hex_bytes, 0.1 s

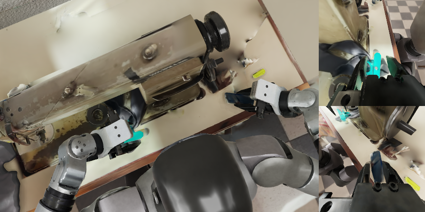R 201 880 192, -75 64 17, 24 2 97, 26. L -64 877 104, 69 67 27, 36 0 -93, 44. Camera 912, 0 98 20, 100 0 0

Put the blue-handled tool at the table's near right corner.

7B28877B374F7F8888FFF80080080080080080073C
